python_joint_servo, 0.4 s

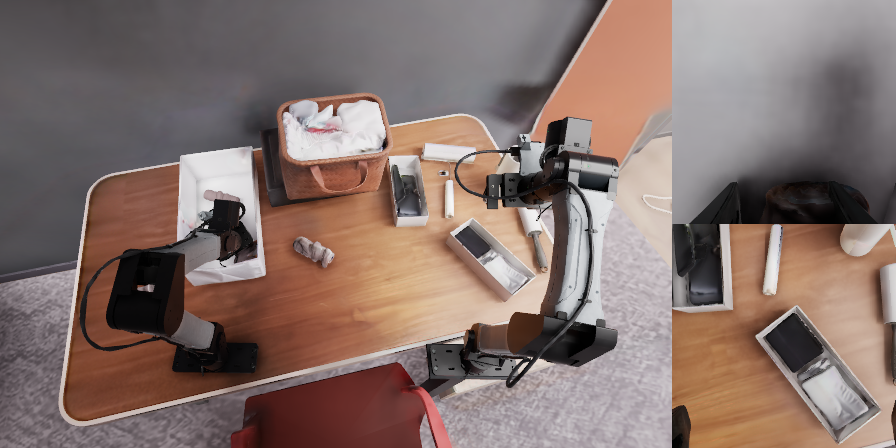R joints -12 77 98 -84 -7 -10, 275 -347 306, 46 3 -89, 1 -100 -2, 98. L joints -6 85 35 -12 -9 -39, 315 306 25, 49 11 -87, 54 -82 19, 43. Camera -183 7 956, 51 2 -86, 1 -100 -1
right.servo_j([-0.204, 1.342, 1.708, -1.470, -0.117, -0.182])
right.gripper.move(0.098)
left.servo_j([-0.098, 1.482, 0.608, -0.202, -0.163, -0.687])
left.gripper.move(0.043)

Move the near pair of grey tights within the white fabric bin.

left.servo_j([-0.095, 1.482, 0.605, -0.187, -0.136, -0.687])
left.gripper.move(0.000)
